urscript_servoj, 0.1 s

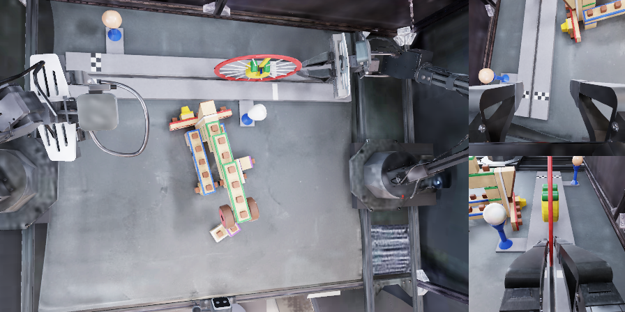R joints -76 14 46 93 73 -149, 258 -181 121, -5 97 -22, 100 5 1, 4. L joints 32 -48 44 0 58 30, 131 270 248, 30 -50 -81, -95 -12 -28, 49. Camera -4 197 870, 7 -27 -96, -2 -96 27
servoj([-1.3247, 0.2377, 0.8038, 1.6297, 1.2811, -2.6076]) # right
rq_move(238) # right
servoj([0.5655, -0.8392, 0.7646, -0.0075, 1.0116, 0.5222]) # left
rq_move(57) # left

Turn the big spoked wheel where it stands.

servoj([-1.3366, 0.2513, 0.8155, 1.6455, 1.3085, -2.6273]) # right
rq_move(255) # right
rq_move(53) # left
